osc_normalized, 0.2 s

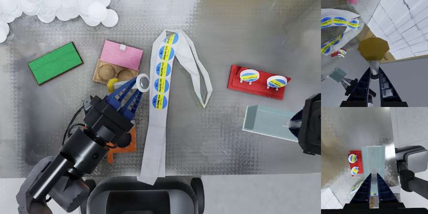R 308 -363 214, -1 -4 -100, -98 22 1, 14. L 402 -1 211, 79 -61 -7, 50 57 66, 20. Camera 315 -28 839, 6 -4 -100, -1 -100 4

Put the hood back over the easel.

[0.280, -0.005, -0.081, 0.003, 0.002, -0.001, 1.00, 0.000, 0.000, 0.000, 0.000, 0.000, 0.000, 1.00]
